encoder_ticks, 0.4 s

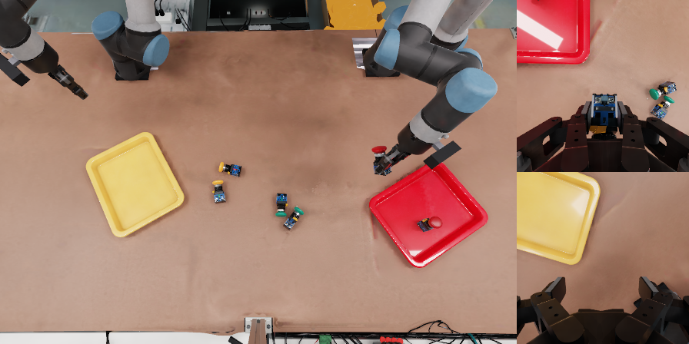R joints -204 -116 117 -88 -90 17, 323 -522 296, -4 2 -100, -65 -76 1, 85. L joints -208 -84 107 -128 -94 -61, 552 362 238, 20 -19 -96, 50 -82 26, 29. Camera 812 15 942, -33 -1 -94, 0 100 -1
-269,727,3377,1043,1025,2240,85,-320,1089,3265,594,976,1358,29

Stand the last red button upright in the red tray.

-269,727,3377,1043,1025,2240,85,-113,1282,3156,729,774,1391,0
